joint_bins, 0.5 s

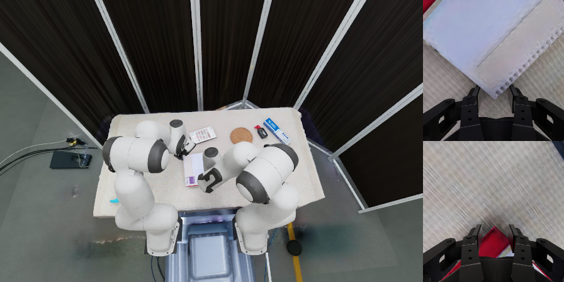R joints 11 4 29 -163 6 159 117, 245 -30 34, -13 -3 -99, -79 61 9, 36. L joints -2 14 -10 -145 0 153 70, 415 151 34, -12 -2 -99, -79 61 8, 36. Camera -134 -10 1260, 47 -1 -88, -1 -100 1

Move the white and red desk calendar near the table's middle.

128 130 127 123 126 135 129 108 129 133 130 132 130 130 130 107
